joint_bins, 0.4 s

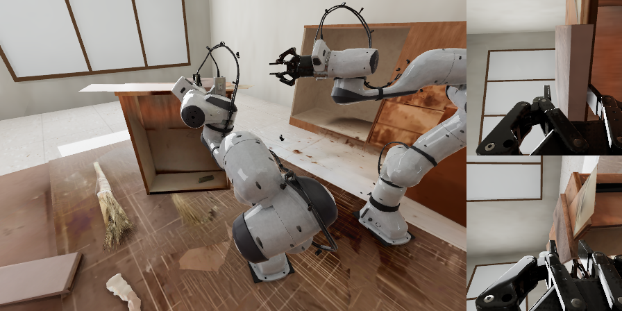R joints 45 -30 13 -122 -67 164 -17, 286 206 706, 76 64 -14, -10 -9 -99, 32. L joints -12 -73 31 -155 -45 170 -18, 386 499 628, 99 -16 2, 2 -1 -100, 48. Camera -522 578 823, 83 -21 -51, -25 -97 0

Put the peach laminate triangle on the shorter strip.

128 128 128 128 128 128 128 94 136 124 126 125 129 124 125 145
